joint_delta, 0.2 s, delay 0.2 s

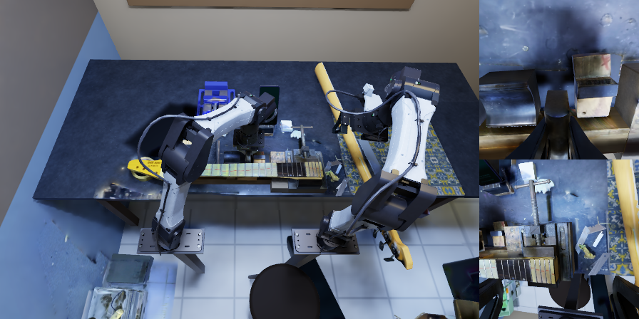R joints -22 83 88 -85 -19 -14, 268 -298 245, 29 23 -93, -6 -96 -26, 97. L joints -40 117 94 -67 1 -37, 298 -1 83, 0 -2 -100, -5 -100 2, 18. Camera -178 38 873, 49 -1 -87, 0 -100 1

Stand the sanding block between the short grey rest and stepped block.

R471465476577573435501 L502502503493493485482
